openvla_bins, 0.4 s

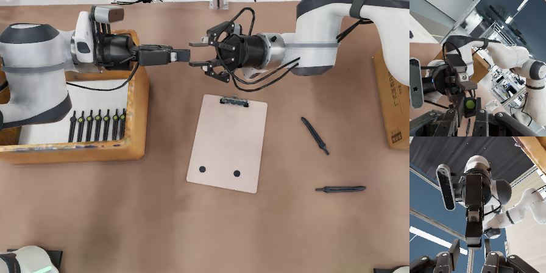R -21 -178 595, -87 18 -46, -4 90 43, 38. L -44 -176 591, 100 3 2, 0 43 -90, 20. Camera 853, -6 -33 -94

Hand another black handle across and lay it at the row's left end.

170 147 141 113 166 123 110 72 127 127 145 100 140 0
